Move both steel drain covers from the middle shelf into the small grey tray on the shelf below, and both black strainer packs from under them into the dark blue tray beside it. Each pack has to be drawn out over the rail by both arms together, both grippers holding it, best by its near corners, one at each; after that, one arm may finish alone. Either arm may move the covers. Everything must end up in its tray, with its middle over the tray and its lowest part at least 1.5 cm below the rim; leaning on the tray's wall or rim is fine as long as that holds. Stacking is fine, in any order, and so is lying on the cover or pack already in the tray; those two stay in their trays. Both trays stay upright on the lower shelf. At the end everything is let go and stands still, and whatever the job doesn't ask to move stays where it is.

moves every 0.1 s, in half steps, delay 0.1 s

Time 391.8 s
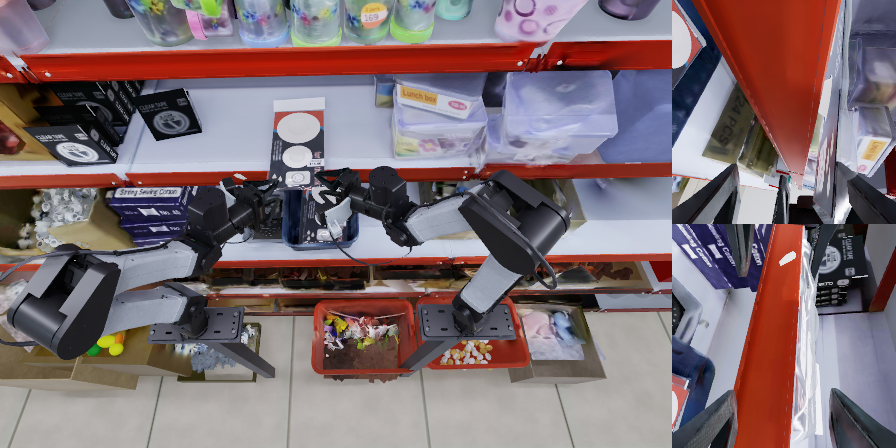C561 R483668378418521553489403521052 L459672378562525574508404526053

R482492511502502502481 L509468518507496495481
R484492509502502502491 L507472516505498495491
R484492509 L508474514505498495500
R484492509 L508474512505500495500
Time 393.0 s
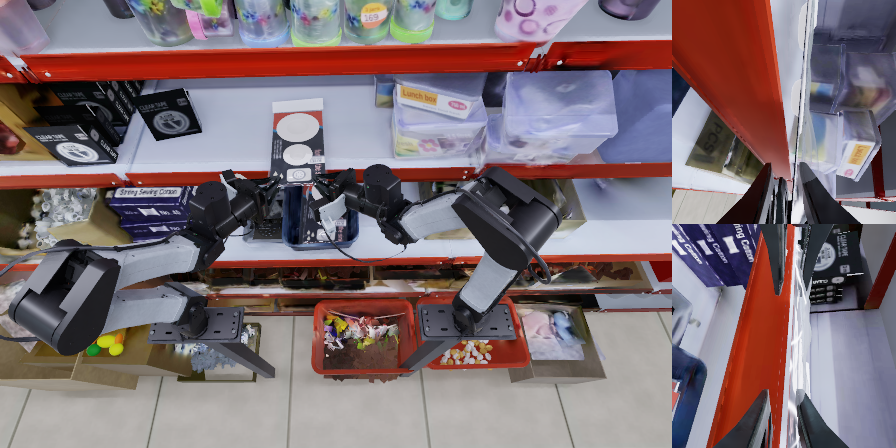C561 R481667380419519555491402519016 L460667381561521577505403523016

R498502498505500507493 L501504496507500495493
R502496490503500507493 L502498488505500495493
R503498480497498504495 L503500480496502497495
R509478473495498505488 L505478472495504495488
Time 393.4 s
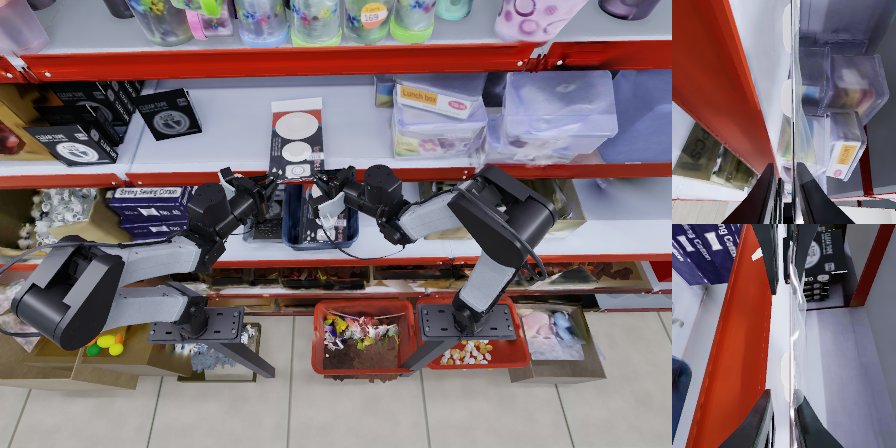C561 R480664381419512557496401515013 L460664382559515579502402517014

R512460468493498507488 L508460469495504493488
R512464476495500505488 L510466477499506494488
R515474486499502506490 L512474490503506496490
R512486492 L511486496
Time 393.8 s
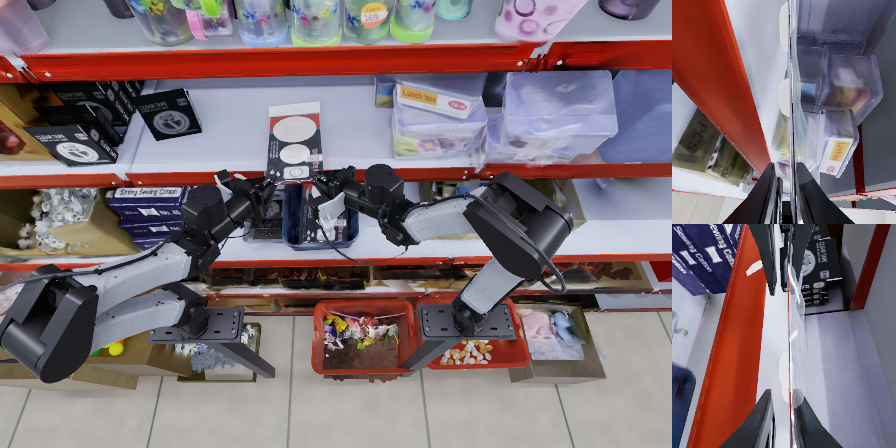C561 R480661377418513555497402519013 L459661379559516579499402520013

R511486494 L511486498
R511486494 L511486498
R511486494 L511486498
R509486495 L507486497
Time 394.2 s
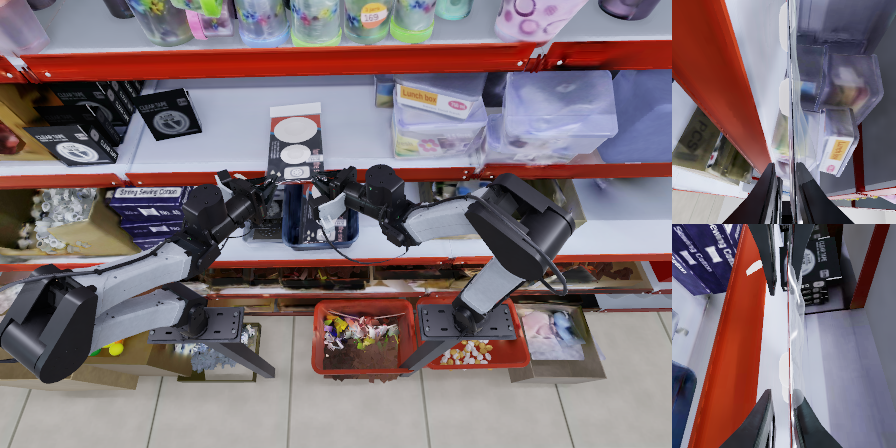C561 R480661377418513556497402519013 L460661378560516579499402521013

R505488497 L504488499
R502492498 L502492498
R502496498 L500496500
hold
